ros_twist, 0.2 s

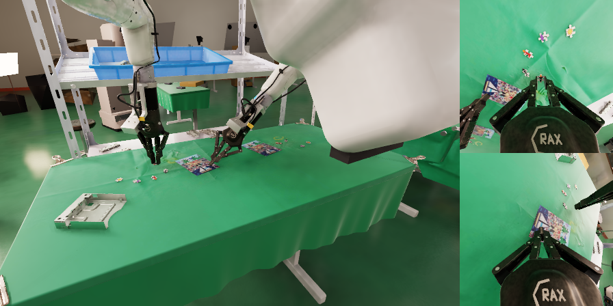R 340 91 15, 2 71 -71, 72 48 50, 0. L 421 265 30, 0 1 -100, 72 70 0, 17. Camera -345 385 381, 81 -43 -40, -47 -88 0

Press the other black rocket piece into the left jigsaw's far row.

right_twist: {linear: {x: 0.000, y: -0.010, z: -0.005}, angular: {x: -0.02, y: 0.00, z: 0.00}}
right_gripper: {position: 0.000}
left_twist: {linear: {x: 0.007, y: -0.061, z: -0.007}, angular: {x: 0.01, y: 0.02, z: 0.73}}
left_gripper: {position: 0.010}
